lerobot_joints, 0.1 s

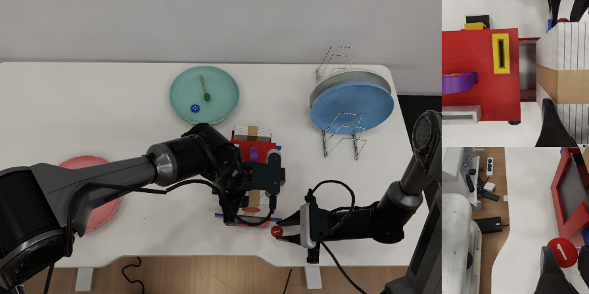R joints -8 131 -21 -79 -54 -25, 180 -158 56, 7 77 -63, 100 -7 1, 27. L joints -54 113 -78 -11 48 48, 223 -56 177, -1 -26 -96, -100 9 -1, 28. Camera -2 1 854, 44 -2 -90, -1 -100 2
{"right_j1.pos": -8.4, "right_j2.pos": 131.1, "right_j3.pos": -20.9, "right_j4.pos": -78.8, "right_j5.pos": -54.1, "right_j6.pos": -24.8, "right_grip.pos": 27, "left_j1.pos": -53.7, "left_j2.pos": 112.5, "left_j3.pos": -78.3, "left_j4.pos": -10.7, "left_j5.pos": 48.1, "left_j6.pos": 47.6, "left_grip.pos": 28}

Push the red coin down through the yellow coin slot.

{"right_j1.pos": -8.8, "right_j2.pos": 130.4, "right_j3.pos": -23.7, "right_j4.pos": -82.2, "right_j5.pos": -53.1, "right_j6.pos": -19.9, "right_grip.pos": 22, "left_j1.pos": -53.7, "left_j2.pos": 112.5, "left_j3.pos": -78.3, "left_j4.pos": -10.7, "left_j5.pos": 48.1, "left_j6.pos": 47.6, "left_grip.pos": 17}
